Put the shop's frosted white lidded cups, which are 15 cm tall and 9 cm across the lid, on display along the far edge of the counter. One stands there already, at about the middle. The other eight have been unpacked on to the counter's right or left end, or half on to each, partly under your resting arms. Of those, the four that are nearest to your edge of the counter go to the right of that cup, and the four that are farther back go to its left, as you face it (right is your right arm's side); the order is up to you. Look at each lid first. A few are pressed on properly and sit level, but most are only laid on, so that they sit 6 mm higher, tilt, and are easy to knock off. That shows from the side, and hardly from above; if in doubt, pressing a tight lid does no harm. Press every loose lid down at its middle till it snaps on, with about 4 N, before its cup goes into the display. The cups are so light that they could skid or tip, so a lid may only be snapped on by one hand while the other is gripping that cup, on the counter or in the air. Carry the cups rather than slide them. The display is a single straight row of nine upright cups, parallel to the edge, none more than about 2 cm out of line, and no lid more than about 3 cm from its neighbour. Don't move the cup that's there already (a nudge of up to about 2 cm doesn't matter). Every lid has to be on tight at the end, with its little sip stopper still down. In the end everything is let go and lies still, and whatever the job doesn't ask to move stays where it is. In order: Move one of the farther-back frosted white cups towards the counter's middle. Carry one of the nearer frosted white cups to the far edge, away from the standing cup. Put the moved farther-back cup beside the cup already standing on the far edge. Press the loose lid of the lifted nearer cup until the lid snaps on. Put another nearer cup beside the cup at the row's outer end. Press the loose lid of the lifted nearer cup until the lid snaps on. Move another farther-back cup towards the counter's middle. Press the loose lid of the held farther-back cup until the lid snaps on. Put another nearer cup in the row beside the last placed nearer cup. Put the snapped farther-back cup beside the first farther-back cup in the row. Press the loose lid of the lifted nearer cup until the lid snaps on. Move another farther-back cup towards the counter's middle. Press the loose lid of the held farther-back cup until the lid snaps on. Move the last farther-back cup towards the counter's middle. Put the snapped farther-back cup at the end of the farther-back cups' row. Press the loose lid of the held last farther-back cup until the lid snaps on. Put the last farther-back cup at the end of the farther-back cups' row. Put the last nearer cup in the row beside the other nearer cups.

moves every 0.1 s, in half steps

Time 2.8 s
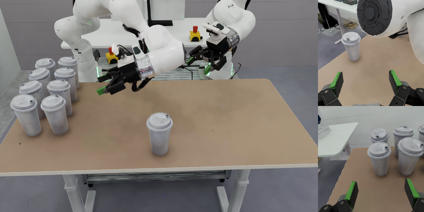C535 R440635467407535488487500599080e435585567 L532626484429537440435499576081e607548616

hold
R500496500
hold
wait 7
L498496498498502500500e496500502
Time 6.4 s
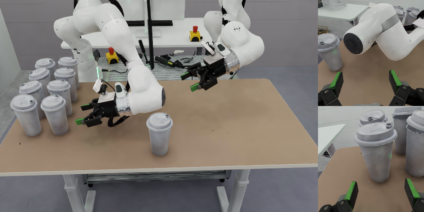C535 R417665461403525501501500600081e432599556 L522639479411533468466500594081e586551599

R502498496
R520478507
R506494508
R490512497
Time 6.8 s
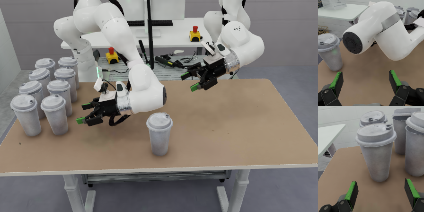C535 R418664462403526501501500600081e432599556 L522639479411533468466500594081e586551599

R494506496
R506494500
R506494502
hold
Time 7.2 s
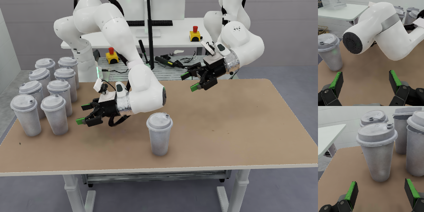C535 R418664462403526501501500600081e432599556 L522639479411533468466500594081e586551599

R496502500
hold
hold
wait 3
R492504500 L488508497500504502500
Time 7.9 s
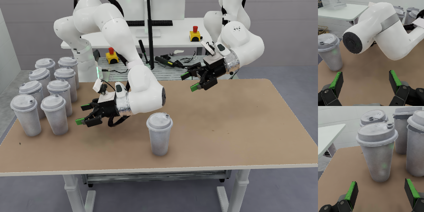C535 R418664462403526501501500600081e432599556 L522639479411533468466500594081e585552597

R482508499 L474516493500508502500
R456518500 L445540485498524504500
R438524499 L427554478498538506500
R420520500 L421562474500548508500
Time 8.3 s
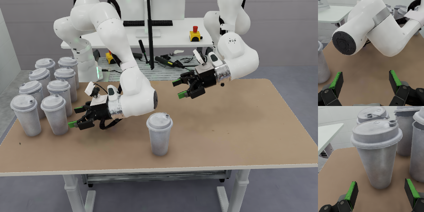C535 R408668462403526501501500600081e428596555 L509648478406530487486500599081e579559585

R418512498 L429560472500548506500
R430504500 L431558476500544506500
R442500499 L431566478500540506500
R462500500 L449554483500524504500
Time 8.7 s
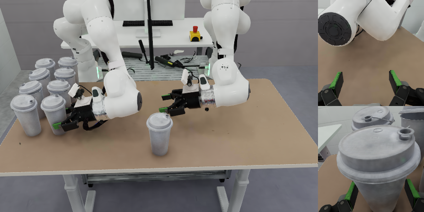C535 R395669462404526501501500600081e423590555 L495661474405526515515500599081e573577566

R474500501 L471536487500510502500
R488500499500498502460 L490506496
R496498500500498502460 L496498498
R500498498500498500460
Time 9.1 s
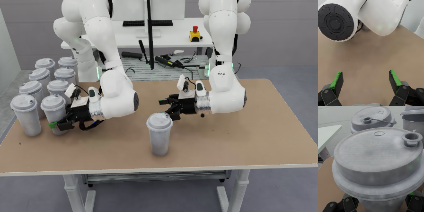C535 R392669462403526501500500600069e422588555 L493664473405526517518500598081e571582562

R500498500500500500460
R500484500500500500460
R500470500500500500460
R513440487500496500460
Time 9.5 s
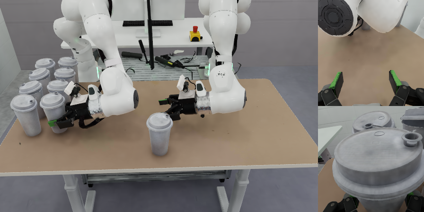C535 R393665461404526500500500600068e422586557 L493664473405526517518500598081e571582562

R523420475500492500490
R552410465500476502490
R570412459500462502490
R584434472500454500490
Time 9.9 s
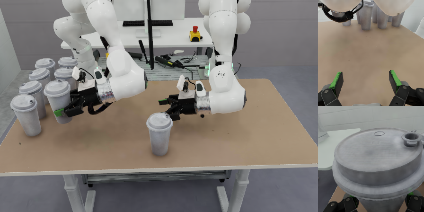C535 R405648454405526481480500598068e422578563 L493664473405526517518500598081e571582562

R581450484500454500490
R579470490500454502490
R580480496500454502490
R580490504500456500490
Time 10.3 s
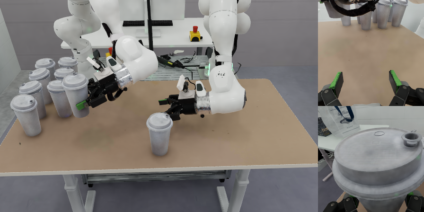C535 R423642452417526451449499586068e420568573 L493664473405526517518500598081e571582562

R576494506500456500490
R574500510498454500490
R574504512498454500490
R573508516500454500490
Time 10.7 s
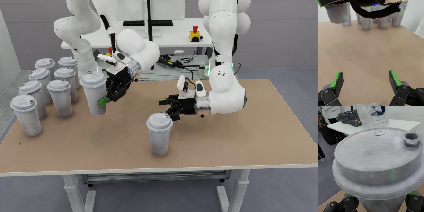C535 R439642454438527426424500564068e417561581 L493664473405526517518500598081e571582562

R573510516500456500490
R573518520498456500490
R573524524498454500490
R575532530498454500490
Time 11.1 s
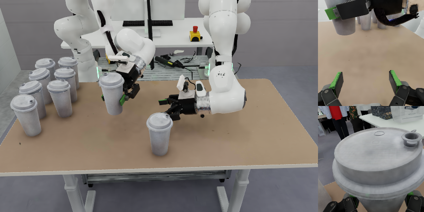C535 R454646458461527412408499540068e414558586 L493664473405526517518500598081e571582562

R572536534498456500490
R574548542498456500490
R576556548498456498490
R556562539498466498490
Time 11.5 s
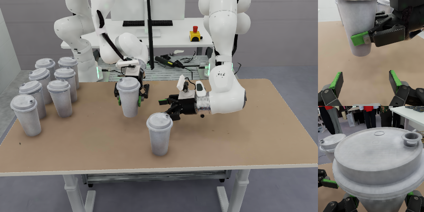C535 R470658468494527404400500506068e414557587 L493664473405526517518500598081e571582562

R539564524498476500490
R522550507500488500490
R510532501
R504510498
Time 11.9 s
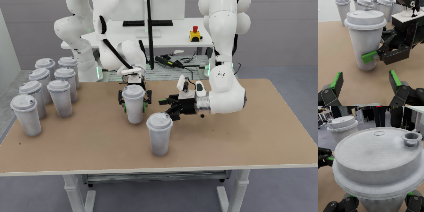C535 R474667470502527404400500498068e417560584 L493664473405526517518500598081e571582562

R502510498
R502506498
hold
R504496498
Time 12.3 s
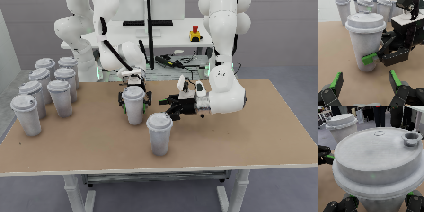C535 R474668470502527404400500498068e418560583 L493664473405526517518500598081e571582562

R504496498
hold
hold
hold
R500500500498500500514
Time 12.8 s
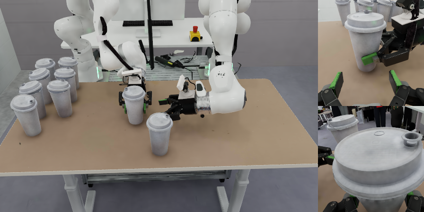C535 R474668470502526404400500498068e418560583 L493664473405526517518500598081e571582562

R500500500500500500513
R500502502500500500513
R500500504500500500507
R499496518
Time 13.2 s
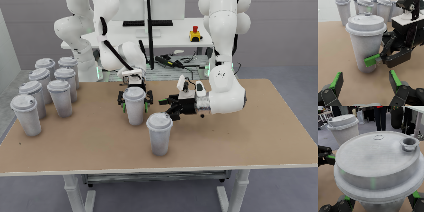C535 R474668470502526404400500498081e418560584 L493664473405526517518500598081e571582562

R498494532
R494486570500504500500
R489480598500506500500
R468482623500524502500
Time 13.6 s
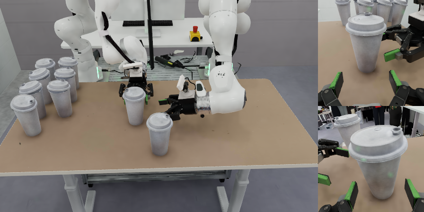C535 R474666482501527404400501499081e416557590 L493664473405526517518500598081e571582562

R446488627500540502500
R440496617500548502500
R445496605498548502500
R443496589500548502500
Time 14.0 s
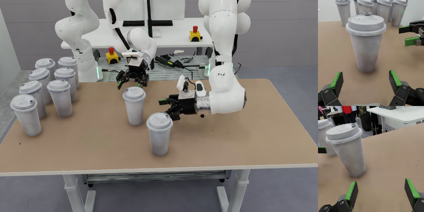C535 R461665508467526409406501534081e416553600 L493664473405526517518500598081e571582562

R450498588502548502500
R452500586502548500500
R450500582500548500500
R438500569500548502500
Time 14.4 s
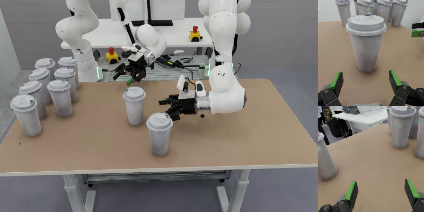C535 R450664526438526426423500564081e419554602 L493664473405526517518500598081e571582562

R429500560500548502500
R419500552500548500500
R415500552500548500500
R405498553500548500500
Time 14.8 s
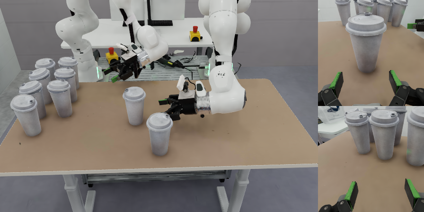C535 R432664537416525452450500587081e420555600 L493664473405526517518500598081e571582562

R401498555502546498500
R399498555502538498500
R401498553500532500500
R430498539500518500500
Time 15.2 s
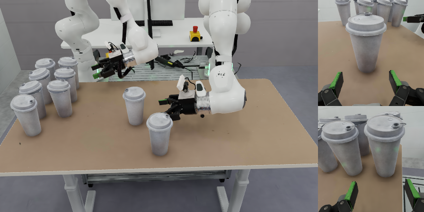C535 R413664548406525476475500597081e414553601 L493664473405526517518500598081e571582562

R459500524500508500500
R487500511
R494500506
hold
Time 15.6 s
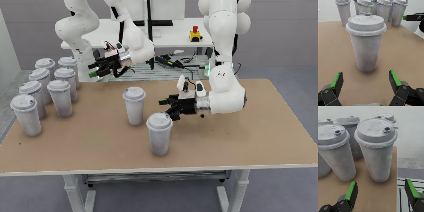C535 R409664550406525477477500597081e412552603 L493664473405526517518500598081e571582562

hold
R492504498 L490504503
R482508495 L480508505
R459520488 L455518510
R441526481 L437524511
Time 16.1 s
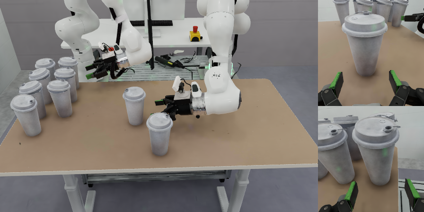C535 R406665549406525478477500597081e412552602 L489665474405526518518500598081e569583562

R425522478 L421522512
R421512478 L417514512
R431504482 L429506508
R441504485 L444502507
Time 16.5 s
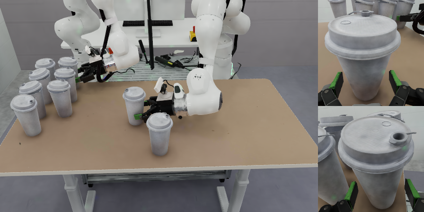C535 R389668544406525478477500597081e406550602 L471669477405526518518500598081e563586563

R462502490 L464500504
R472502493 L474500503
R488500495500498498460 L488500499500500498460
R494500498500498498460 L496502498500500498460
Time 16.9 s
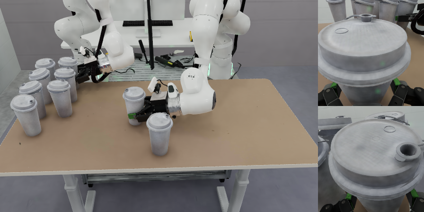C535 R385669543406526477477500597078e404549603 L466669478405526518518500598078e561587563

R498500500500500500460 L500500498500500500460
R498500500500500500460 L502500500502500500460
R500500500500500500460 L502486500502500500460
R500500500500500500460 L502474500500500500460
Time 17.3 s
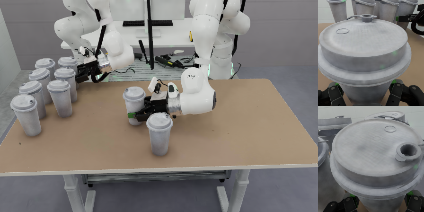C535 R384669543406526477476500597068e404549603 L467667478405526518518500598068e562586563

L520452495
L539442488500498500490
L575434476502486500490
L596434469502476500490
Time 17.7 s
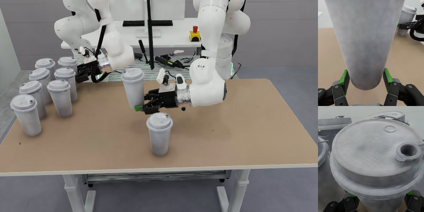C535 R384669543406526477476500597068e404549603 L477656473404526511512499599056e566579567

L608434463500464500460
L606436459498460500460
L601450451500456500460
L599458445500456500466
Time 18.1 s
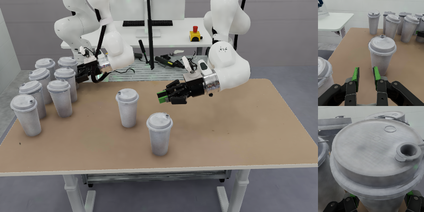C535 R384669543406526477476500597068e404549603 L500643462405526482482500598020e574566576

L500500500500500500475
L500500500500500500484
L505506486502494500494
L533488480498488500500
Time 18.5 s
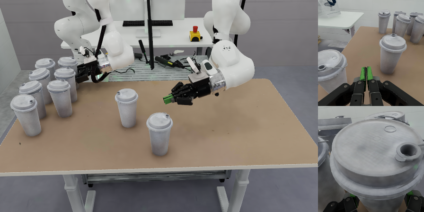C535 R384669543406526477476500597068e404549603 L503643459406526478477500597000e575565576

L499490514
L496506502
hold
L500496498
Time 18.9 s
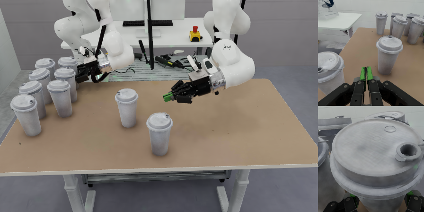C535 R384669543406526477476500597068e404549603 L503642460406526479478500598000e575565577

hold
hold
hold
L494508508500498500540
L487514513500498500540
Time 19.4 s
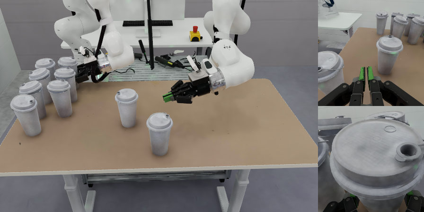C535 R384669543406526477476500597068e404549603 L502643461406526478477499597007e575565578

L472532531500494498540
L462542540500492498540
L447560557500486500540
L439568563500484500540
